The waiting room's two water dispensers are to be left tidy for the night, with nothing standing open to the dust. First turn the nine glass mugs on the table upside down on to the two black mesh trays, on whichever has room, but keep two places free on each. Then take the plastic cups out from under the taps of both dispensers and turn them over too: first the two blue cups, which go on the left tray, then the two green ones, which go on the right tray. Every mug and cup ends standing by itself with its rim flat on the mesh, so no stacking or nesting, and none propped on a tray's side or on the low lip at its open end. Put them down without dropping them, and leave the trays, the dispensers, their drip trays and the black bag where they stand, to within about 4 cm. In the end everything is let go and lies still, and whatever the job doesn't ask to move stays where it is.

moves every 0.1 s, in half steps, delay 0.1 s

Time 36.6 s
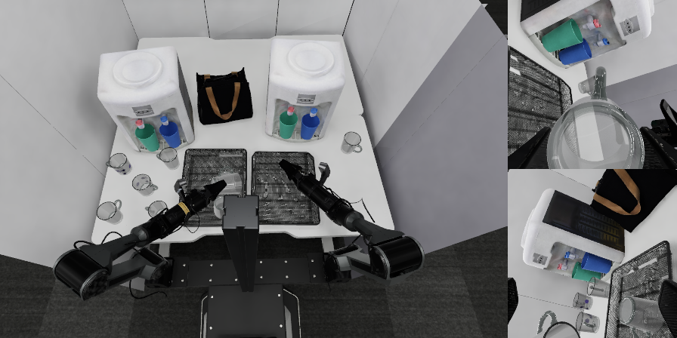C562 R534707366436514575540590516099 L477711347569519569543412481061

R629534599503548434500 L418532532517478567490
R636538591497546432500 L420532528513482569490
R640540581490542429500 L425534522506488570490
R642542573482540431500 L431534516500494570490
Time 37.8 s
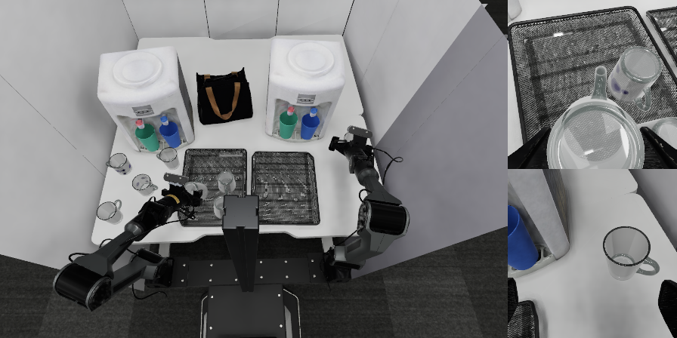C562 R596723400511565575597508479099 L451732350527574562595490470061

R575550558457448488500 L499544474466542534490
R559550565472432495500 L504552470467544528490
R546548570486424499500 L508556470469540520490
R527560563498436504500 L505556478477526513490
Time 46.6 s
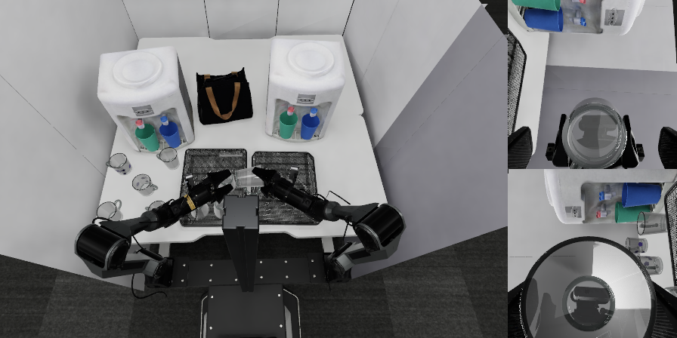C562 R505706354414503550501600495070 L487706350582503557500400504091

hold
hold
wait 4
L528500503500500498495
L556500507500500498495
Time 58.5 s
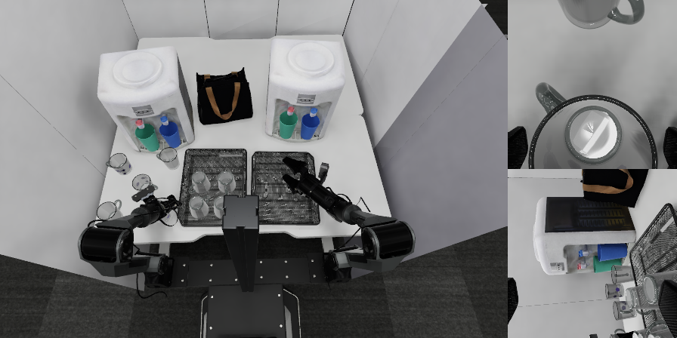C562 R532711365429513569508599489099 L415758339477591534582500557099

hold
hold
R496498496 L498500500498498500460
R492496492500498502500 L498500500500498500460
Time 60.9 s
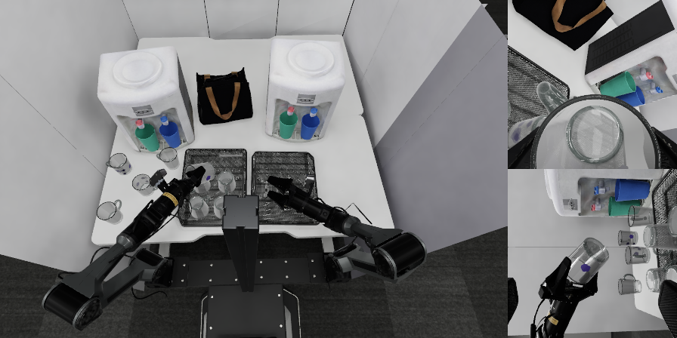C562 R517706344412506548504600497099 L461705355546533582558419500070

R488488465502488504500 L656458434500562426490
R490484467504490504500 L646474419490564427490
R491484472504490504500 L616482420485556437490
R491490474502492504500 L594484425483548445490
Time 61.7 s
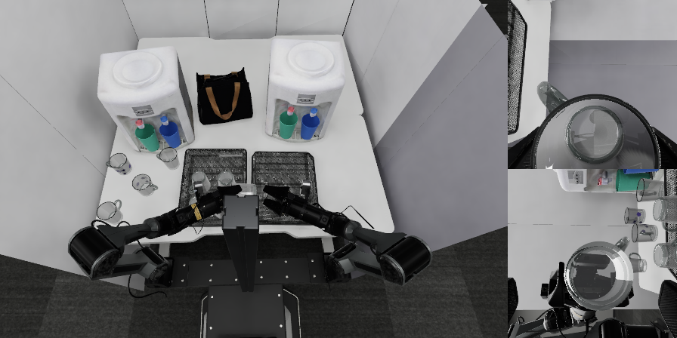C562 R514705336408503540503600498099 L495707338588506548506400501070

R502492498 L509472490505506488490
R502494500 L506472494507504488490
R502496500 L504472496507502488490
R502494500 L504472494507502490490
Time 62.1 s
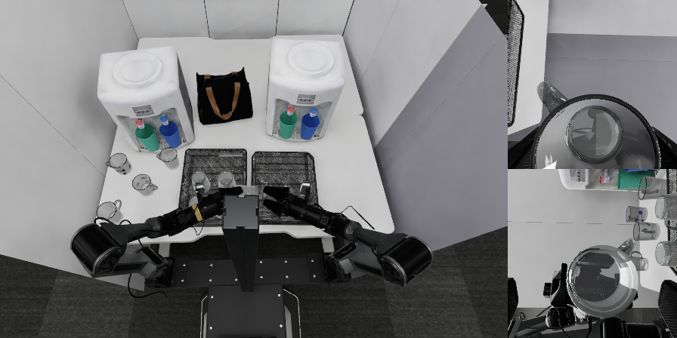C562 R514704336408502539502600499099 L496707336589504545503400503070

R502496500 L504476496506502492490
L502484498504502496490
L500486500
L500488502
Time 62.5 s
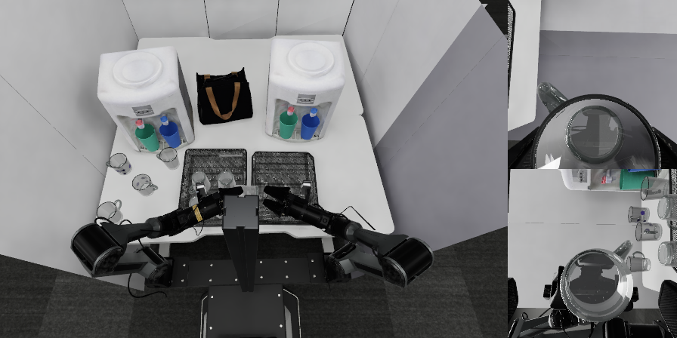C562 R514703335408501539501600499099 L497706336590501544500400502070

L500490502
L500492500
L502496500
hold
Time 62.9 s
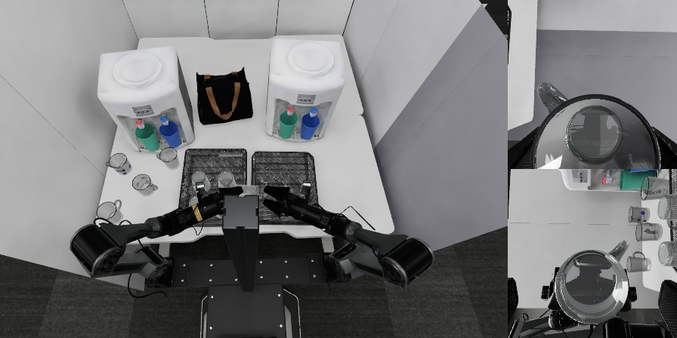C562 R514703335408501539501600499099 L497704335590500543499400500070

hold
hold
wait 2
R472500499502500500495
R442498499502500500495
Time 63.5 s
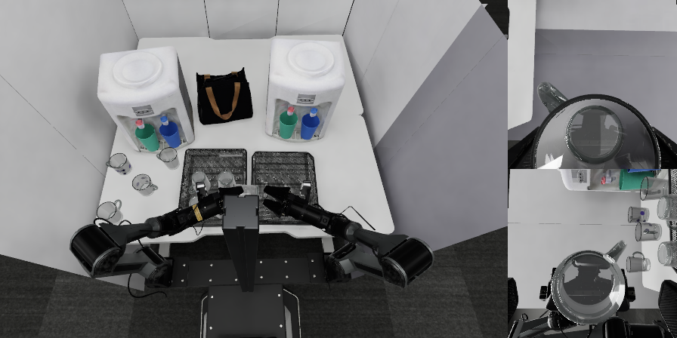C562 R514703335408501539501600498098 L497704335590499543499400500070

R436498503502502500490
R441496511504504500490
R459494510504502500490
R474496507504502500490
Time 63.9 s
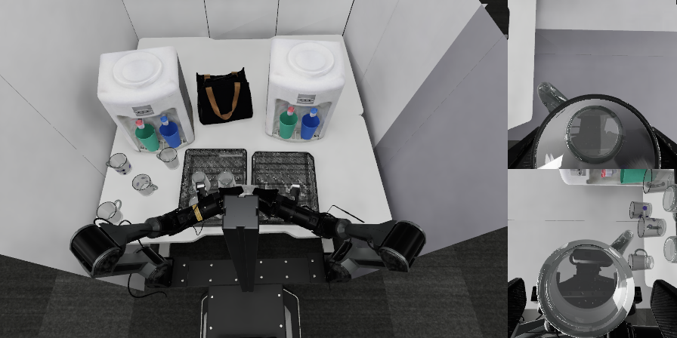C562 R506704334408502539501600498087 L497704335590499543499400500070

R484494503504500500490
R488496503504500498490
R492496506504500500490
R492496504504500500490
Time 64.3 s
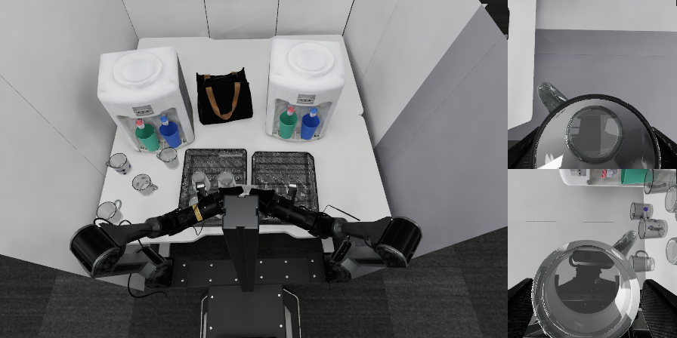C562 R503704335408502540501600498071 L497704335590499543499400500070

R494496504504500500490
R494498504504500498490
R494498502502498498490
R496498502502498498495
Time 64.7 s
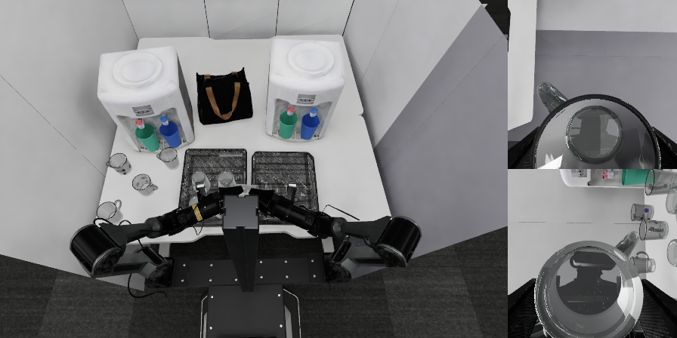C562 R503703335408501540501600498065 L497704336590500544499400500070

R496498502502500500495
R496498498502498500495
R498498498502498500505
hold
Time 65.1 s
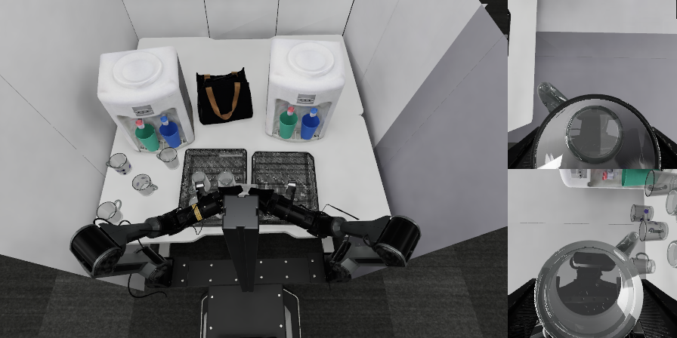C562 R503703336408501540501600498065 L497704336590500544499400500070

hold
R498498498502498500490 L500500498500500500531
L500500498500500500531
L500500498500500500526
R502490500 L498506500498498502506
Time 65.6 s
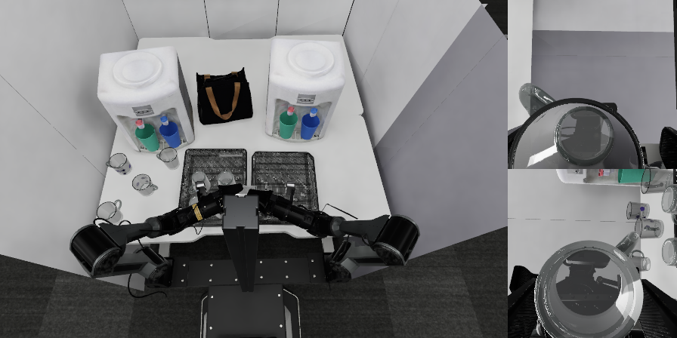C562 R502705335408504539503600499065 L497703336590498543498400499096

R502488502500502506490 L496508500
R504488502500502506490 L496510502
R504488502 L496510502
R509488514508508498490 L472512509500494506500
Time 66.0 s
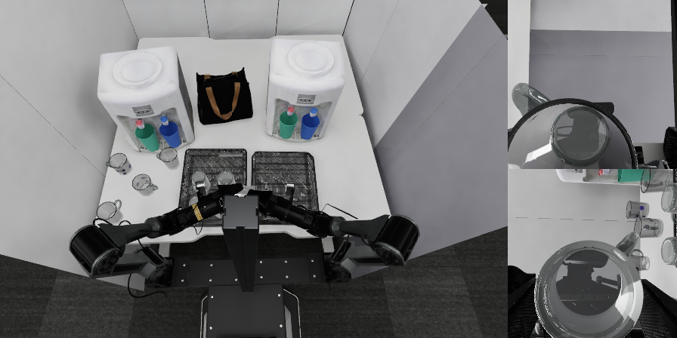C562 R502705335408503538503600499065 L497702336590497543497400499099

R515486523514512493490 L447514515504490508500
R528486541529520479490 L417522552513472523500
R539488558538528470490 L402530579520458535500
R549492567542532460490 L389534600524448545500
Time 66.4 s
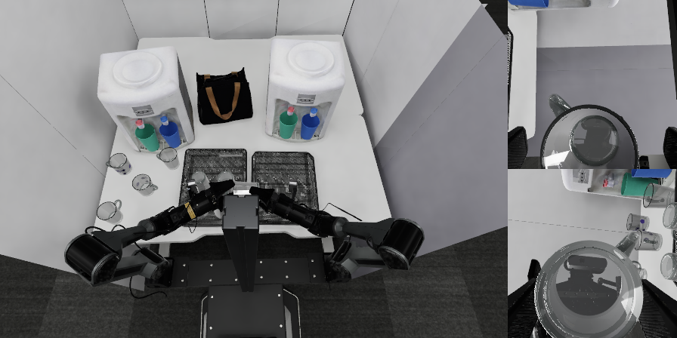C562 R504702338410503544508599509065 L488703341585500552503400495099

R553494569540532456490 L382536608523444551500
R553498567539530452490 L375534602521446557500
R555500565535528448490 L369530597519446559500
R555504563531524444490 L357528589513446559500
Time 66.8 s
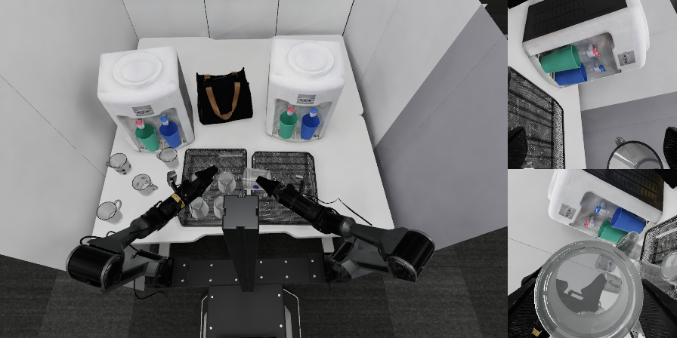C562 R512701349421511560534590528065 L469709358564513576533406488099

R557506561529522441490 L352528581509446559500
R555512559523518439490 L342530566499446560500
R553516557519516437490 L337534554493448562500
R551522555513512435490 L332540535485450561500
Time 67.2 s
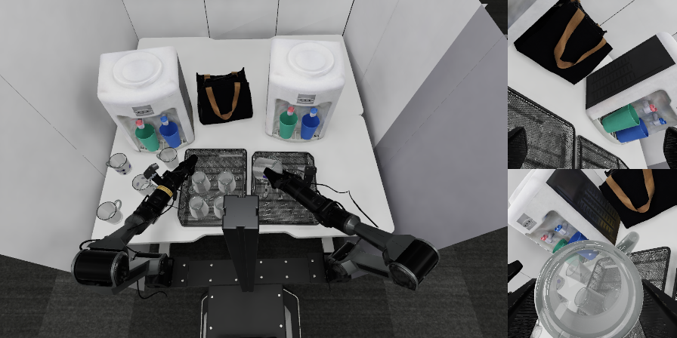C562 R521702359434524571563569536065 L445713370533524591564423498099

R549526553507506432490 L331540521479452561500
R543536550501500432490 L330544503471456557500
R539548550495496432490 L330546489463458554500
R534560548489490431490 L333550469455462550500
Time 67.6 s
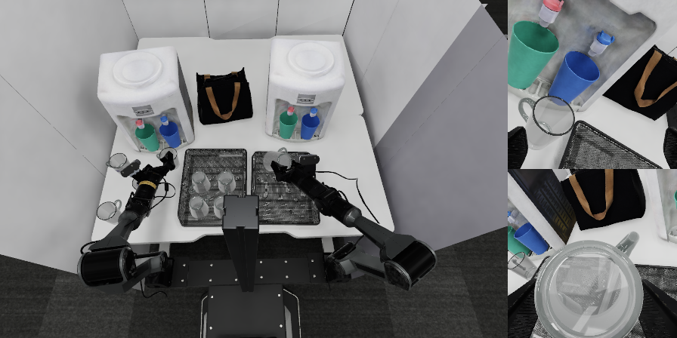C562 R528706367447541574584541536065 L418718373497539592583449524099

R530566546485486433490 L338552454450466547500
R524574545479480439490 L345554432442472539500
R522580543475476443490 L354556416436476533500
R516590541468472450490 L373556399431482522500
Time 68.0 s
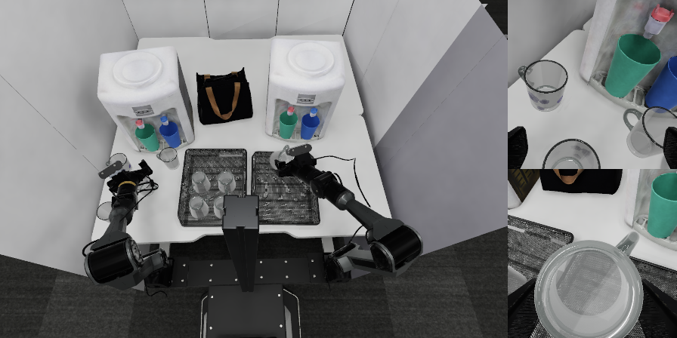C562 R532716375460563567590512542065 L391725365469557576585481549099

R511566523476480469490 L416544422447494511500
R511570521476478469490 L421546408442500505500
R509582520471474471490 L435544395442512491500
R511602527466468468490 L444546379439522481500
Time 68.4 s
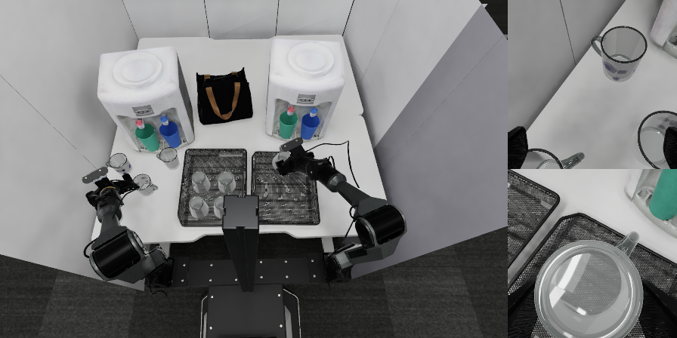C562 R534727381467578553585500553065 L375731350460575553583505556099

R511606517467470474490 L475536399455542474500
R510598507471474482490 L496524422474552469500
R508580498481484489490 L504528460495550476500
R506564494486490495490 L505534486507544482500
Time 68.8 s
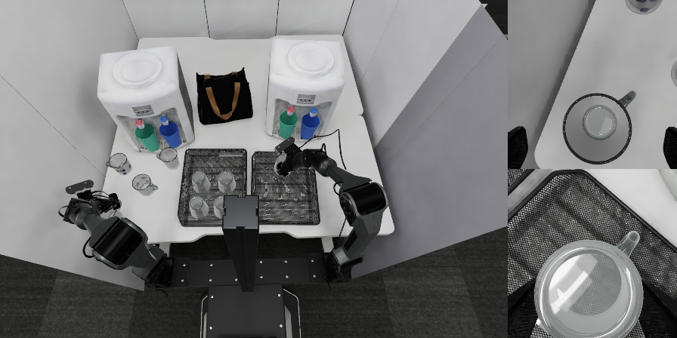C562 R535743385471589536575498566065 L369736334478589540593506537099

R504544494490496497490 L502544502509528488500
R502532494494498500490 L502550508504514492500
R504522492 L504538504502504494500
R505516490 L506526498
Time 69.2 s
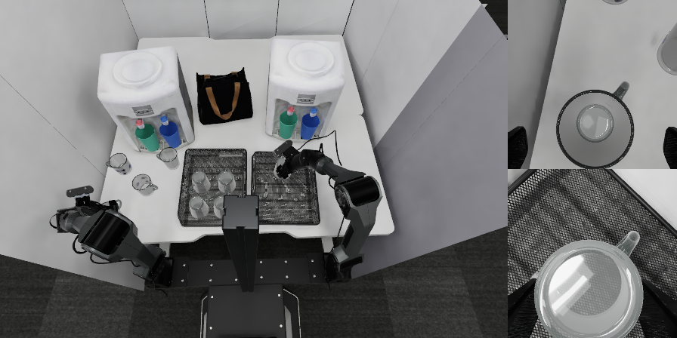C562 R535749385471590533573498569065 L369741334489588546598501521099

R505514488494502500490 L504514496
R507514486492502500490 L504512496
R507514484492502500490 L504512496
R505514484492502500490 L502512496
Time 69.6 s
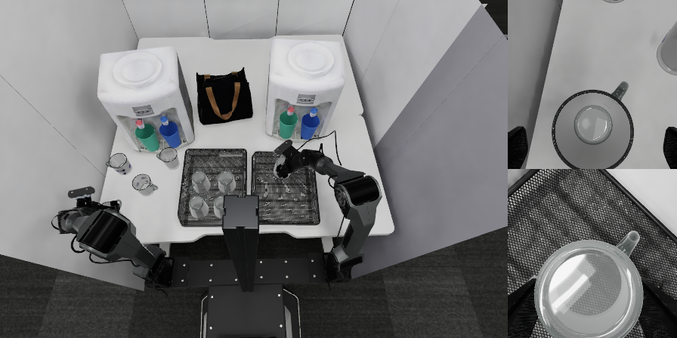C562 R535749386471589534573498569065 L369742334490588547598500521099

R505512484492500500490 L502508496
R503508488494500500490 L500506498
R500504492 L500502498
R500502496
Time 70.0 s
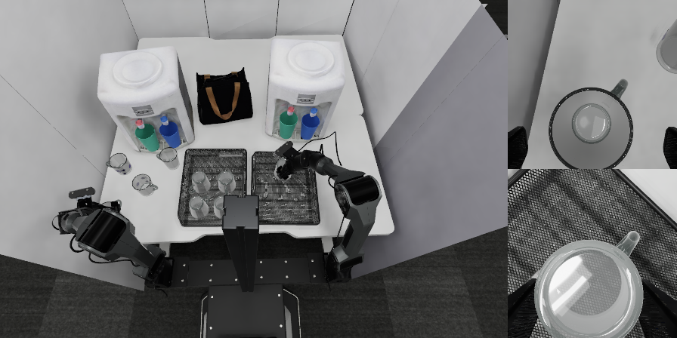C562 R536751385471590532573499568065 L370743334491588546598499522099

hold
hold
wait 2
R500510500 L498522504
R500520500 L497544510
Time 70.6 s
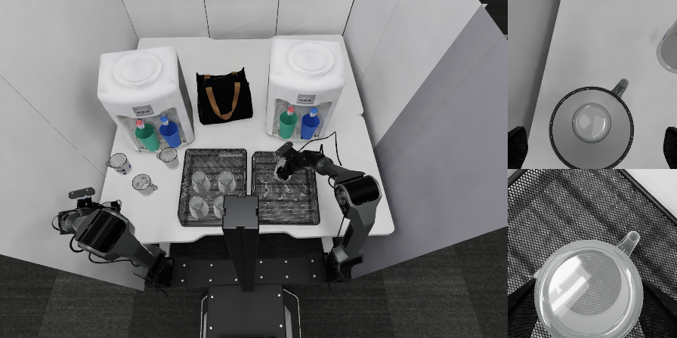C562 R536751384471591531573500568065 L370743334491588546598499522099

R500526502 L495556514
R500524504 L493556514
R502516506 L495544514
R502510508 L497532512
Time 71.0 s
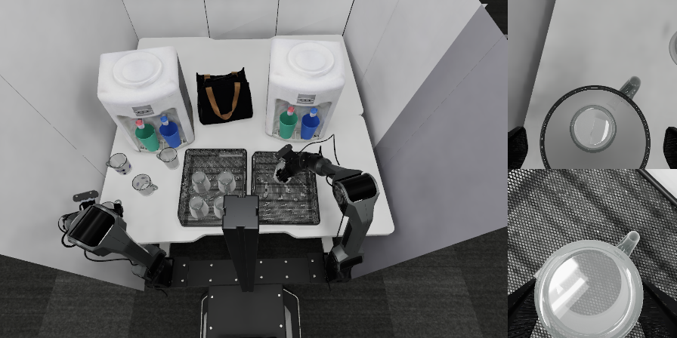C562 R536755383471591529573501568065 L369752335491588546597498524099

R502504508 L499518510
R502502506 L502508508
R502502504 L502502506
L504500504
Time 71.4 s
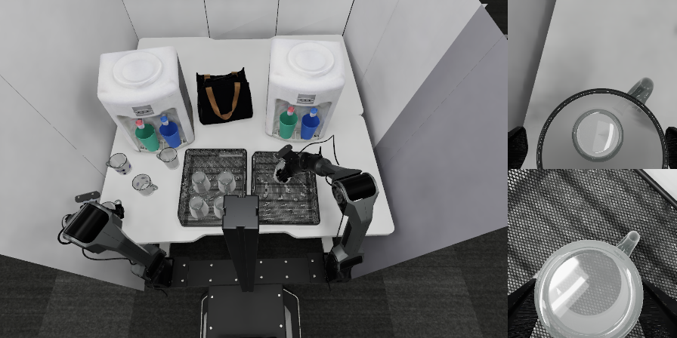C562 R536755384471591530573501568065 L368756335490588546597499524099

L504500504
L504500504
L502500504
hold
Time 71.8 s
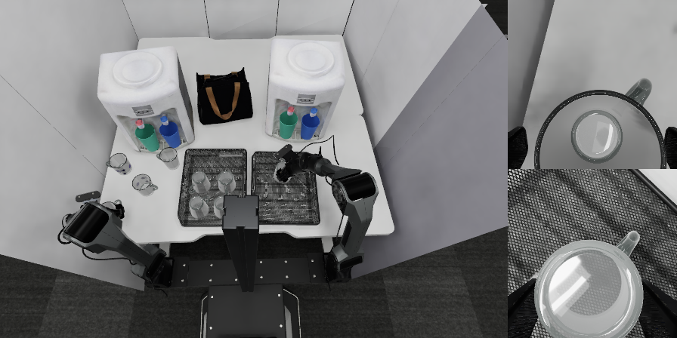C562 R536756384471590531573500568065 L368756336490588546597499523099

hold
hold
hold
R500502498498500500529 L500500500500500500460
R500502498498500500529 L500500500500500500460
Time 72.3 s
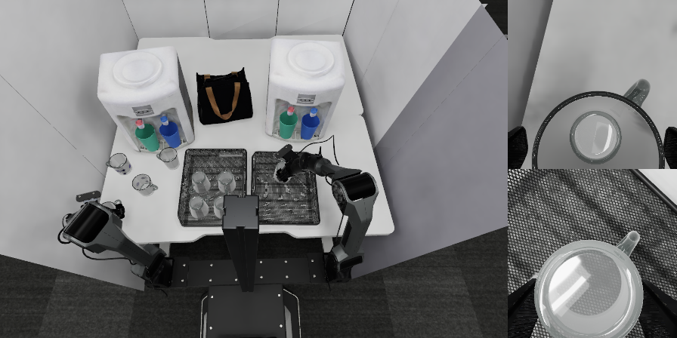C562 R536756384471590531573500568069 L368756336490588546597499523092

R500482498500502500520 L500500500500500500460
R500464498 L500500500500500500460
R508438492506516504500 L502486500500500500460
R515418489512528507500 L502472502500500500460
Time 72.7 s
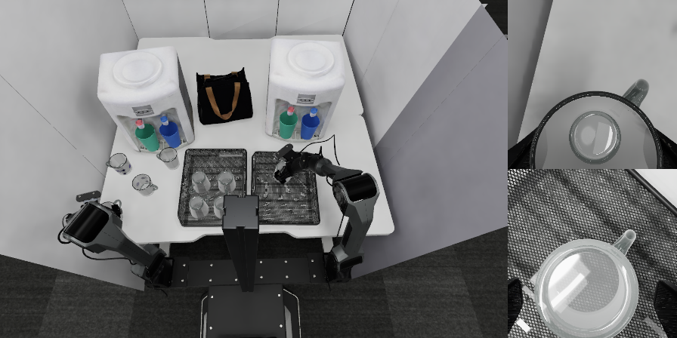C562 R536753384471590532574500567092 L368756336490588546597499523069

R519420483517540515500 L517448513500496508490
R521430479521544519500 L529424527501492516490
R515440477523542525500 L548398546515486527490
R511442479525540529500 L559386553524480533490
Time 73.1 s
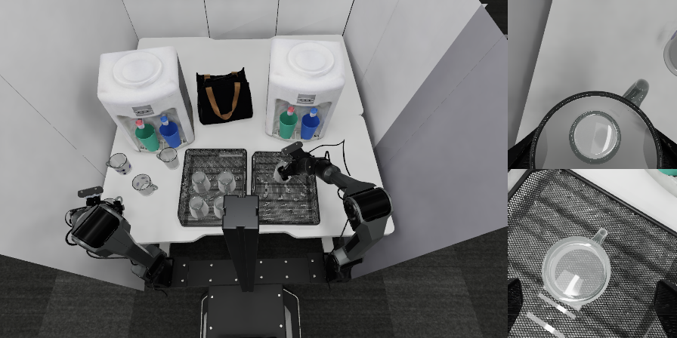C562 R541742382474585546587500549092 L372749339486588545597503524069

R501444478526536535500 L569380558542480532490
R495444478524534541500 L573376562555480529490
R487446475522528545500 L579378562567486517490
R481446475520524549500 L583378564576488506490
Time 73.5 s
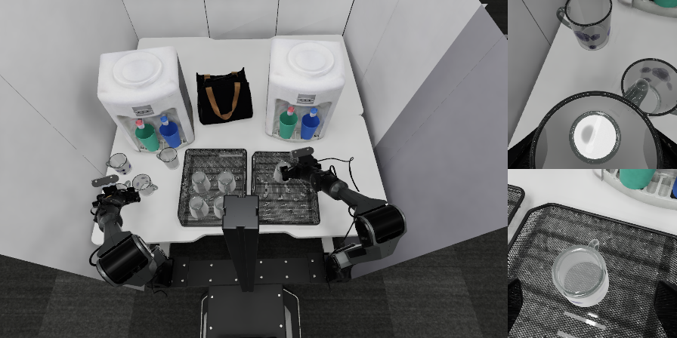C562 R542735379472574561594509532092 L384735346472578556594511532069

R473448473517520555500 L593382563581498490490
R467448470515512557500 L601386563581502476490
R460448464511506557500 L607394556576508464490
R467462472508500538500 L572418538558510471490
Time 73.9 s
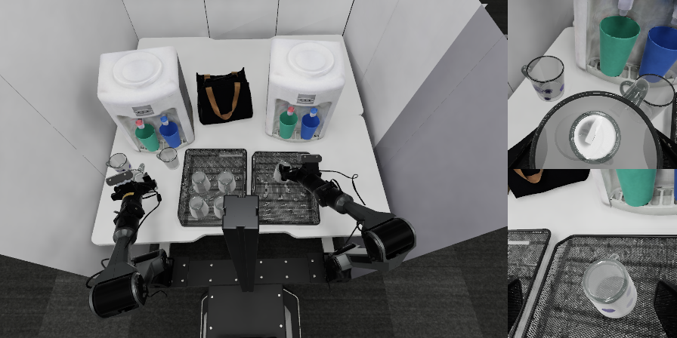C562 R540727375464559572593532520092 L402721356473555579593494535070

R467464470506500538500 L582418534556518467490
R464464464502496544500 L607418531554526457490
R456458456501494554500 L639412531557536447490
R451456449497490558500 L649414520549542438490
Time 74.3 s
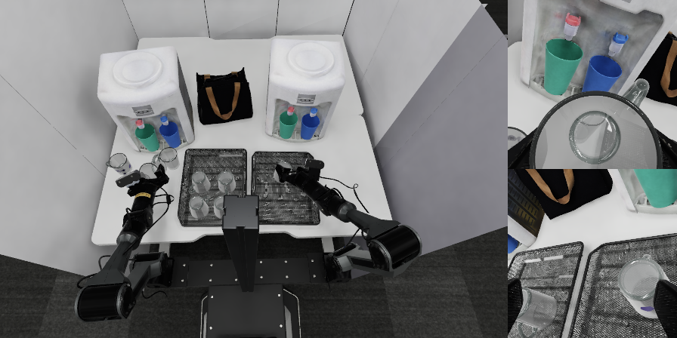C562 R535721370451545575581555519092 L420714362493536593591463521070

R449456445495488556500 L650418510541546434490
R449458441491484556500 L654432496528550431490
R449460439487482553500 L657442484520554431490
R451462435485478551500 L656450468510556430490
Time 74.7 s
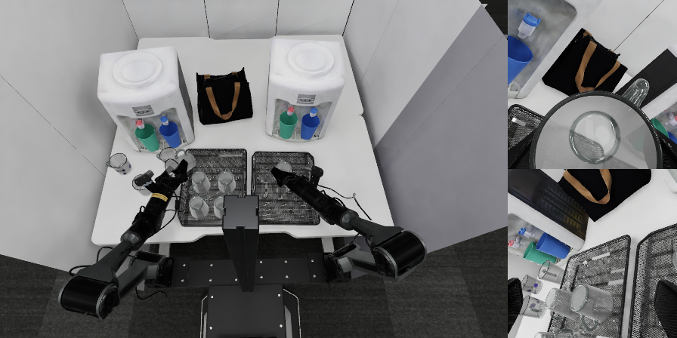C562 R528715362437530571559578520092 L444707363525519595573432495070

R453462432483476551500 L652454458502558430490
R456464428479474549500 L649460446493560432490
R458466426478472547500 L645464435487560435490
R460468424474470545500 L638470423479562439490
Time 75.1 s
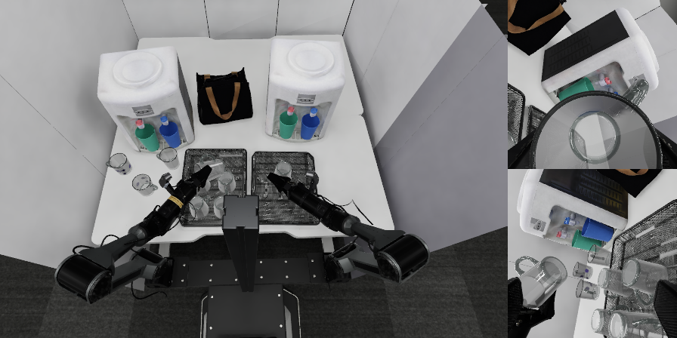C562 R522710352423517561533593515092 L468706356556510582541410483070

R462470422472470543500 L631474415473562441490
R468472430474472537500 L606476419473554449490
R475476439478476529500 L588476424474548457490
R482482453485480521500 L561474443484534467490
